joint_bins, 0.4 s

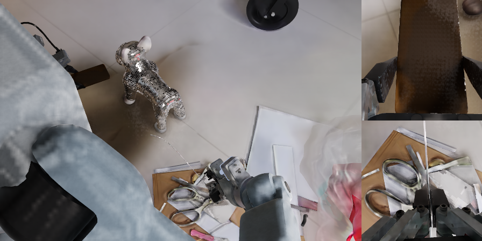R joints -35 38 -39 85 14 -6 -41, 346 -141 101, 3 58 -82, 100 -5 0, 2. L joints 26 -15 86 -80 -81 -29 -1, 309 464 74, 62 -18 -76, -28 -96 0, 74. Camera -18 -425 1108, 38 41 -83, 74 -67 0

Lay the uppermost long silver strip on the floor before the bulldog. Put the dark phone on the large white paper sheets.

129 170 122 128 117 91 143 0 131 128 123 153 152 122 166 83
